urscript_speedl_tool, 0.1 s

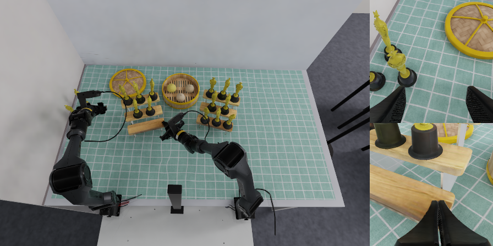R -87 939 476, -61 38 69, 75 1 66, 0. L -425 849 518, -17 69 71, 97 0 24, 65. Camera 1022, 2 89 46, 100 -2 0

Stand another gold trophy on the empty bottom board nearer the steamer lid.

speedl(in_tool([0.000, 0.000, 0.000, 0.00, 0.00, 0.00]), a=5) # right
rq_move(255) # right
speedl(in_tool([0.030, -0.066, 0.027, 0.11, -0.06, -0.11]), a=5) # left
rq_move(87) # left
